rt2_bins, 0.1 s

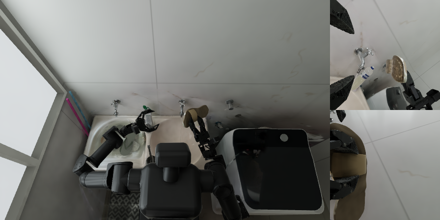R 431 -158 359, 89 36 27, 44 -83 -35, 45. L 457 76 312, 45 -89 -4, -69 -32 -65, 94. Camera -146 13 1398, 52 2 -86, 2 -100 -1

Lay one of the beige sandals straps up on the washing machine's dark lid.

0 127 107 118 125 134 117 255 122 143 111 132 150 141 1
